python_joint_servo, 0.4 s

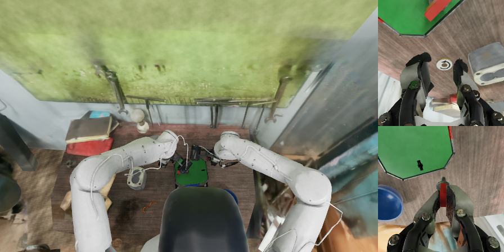R joints 31 -61 -37 -91 0 -25 49, 470 -105 177, 13 22 -97, 99 -12 11, 8. L joints -21 -72 34 -80 36 -57 -33, 461 113 135, 2 3 -100, -83 57 0, 31. Camera 78 20 1211, 49 -1 -87, 1 -100 2
right.servo_j([0.533, -1.066, -0.640, -1.582, 0.003, -0.438, 0.849])
right.gripper.move(0.008)
left.servo_j([-0.370, -1.261, 0.591, -1.390, 0.620, -1.000, -0.572])
left.gripper.move(0.031)

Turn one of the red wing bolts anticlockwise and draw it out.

right.servo_j([0.473, -0.882, -0.648, -1.634, -0.089, -0.300, 0.642])
right.gripper.move(0.000)
left.servo_j([-0.509, -1.348, 0.729, -1.450, 0.988, -0.998, -0.116])
left.gripper.move(0.030)
